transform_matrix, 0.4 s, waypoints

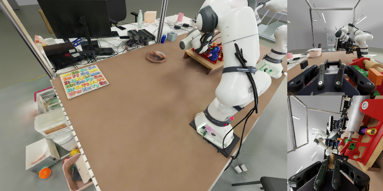R 326 -193 264, -12 99 -4, 18 -2 -98, 20. L 470 -101 229, -12 -99 0, -99 12 -3, 45. Camera 4 1086 669, 47 -45 -76, -62 -78 7
right matrix: 0.976 0.181 -0.119 0.326 0.125 -0.022 0.992 -0.193 0.177 -0.983 -0.044 0.264; gripper: 0.020
left matrix: -0.027 -0.992 -0.120 0.470 0.008 0.119 -0.993 -0.101 1.000 -0.028 0.005 0.229; gripper: 0.045

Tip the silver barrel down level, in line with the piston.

right matrix: 0.972 0.163 -0.172 0.284 0.177 -0.021 0.984 -0.194 0.157 -0.986 -0.049 0.254; gripper: 0.000
left matrix: -0.020 -0.995 -0.101 0.470 0.005 0.101 -0.995 -0.101 1.000 -0.021 0.003 0.225; gripper: 0.005
